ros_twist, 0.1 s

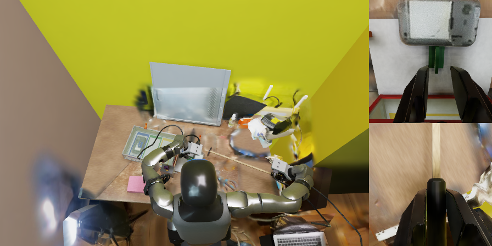R 160 -377 98, 20 38 -90, 88 -47 -1, 18. L 294 36 52, -7 -21 -98, -96 29 1, 24. Camera -143 41 1156, 50 1 -87, -3 -100 -2

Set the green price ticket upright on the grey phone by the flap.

right_twist: {linear: {x: 0.000, y: 0.000, z: 0.000}, angular: {x: 0.00, y: 0.00, z: 0.00}}
right_gripper: {position: 0.000}
left_twist: {linear: {x: -0.001, y: -0.011, z: -0.014}, angular: {x: -0.04, y: 0.01, z: -0.08}}
left_gripper: {position: 0.025}
